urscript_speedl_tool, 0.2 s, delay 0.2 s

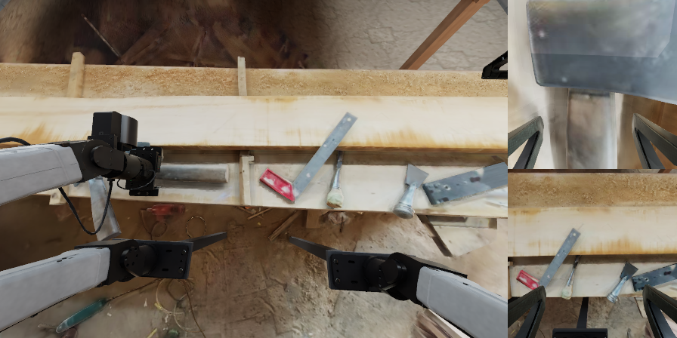R 331 143 171, 3 88 47, 100 -2 -3, 98. L -308 467 151, -15 97 20, 3 -20 98, 87. Camera 496, -2 94 33, 100 2 0

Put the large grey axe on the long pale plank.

speedl(in_tool([0.000, 0.000, 0.000, 0.00, 0.00, 0.00]), a=5) # right
rq_move(0) # right
speedl(in_tool([-0.001, 0.002, 0.001, 0.00, 0.01, -0.02]), a=5) # left
rq_move(197) # left
